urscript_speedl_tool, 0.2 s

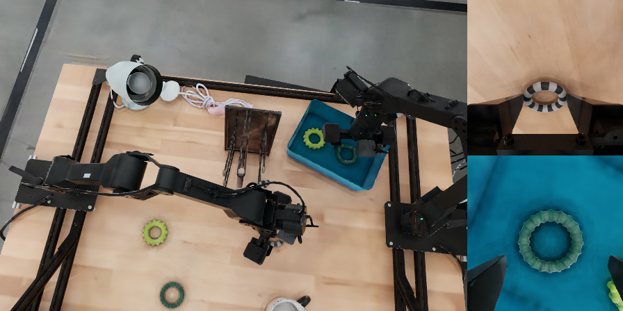R 345 860 326, 0 99 -14, -100 1 4, 79. L 121 896 85, 31 93 -17, 47 1 88, 60. Camera 910, 2 95 33, 100 -2 0

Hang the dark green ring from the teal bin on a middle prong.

speedl(in_tool([0.000, 0.000, 0.000, 0.00, 0.00, 0.00]), a=5) # right
rq_move(1) # right
speedl(in_tool([-0.020, -0.010, -0.095, -0.16, 0.00, 0.27]), a=5) # left
rq_move(192) # left
